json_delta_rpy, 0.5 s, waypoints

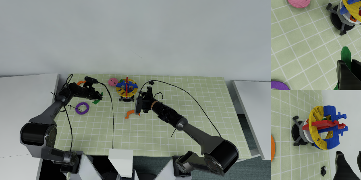R 321 -63 222, 72 49 -49, 60 -9 79, 22. L 348 183 151, 37 -42 -83, -46 -86 23, 11. Camera -128 -32 944, 55 0 -83, 3 -100 2

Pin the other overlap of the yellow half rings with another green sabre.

{"right": {"position": {"x": -17.3, "y": 24.9, "z": 43.4}, "rotation": {"roll": -36.7, "pitch": -12.9, "yaw": 21.0}, "grip": 0.23}, "left": {"position": {"x": 15.0, "y": -106.5, "z": 81.8}, "rotation": {"roll": -22.4, "pitch": 9.2, "yaw": 6.1}, "grip": 0.00}}
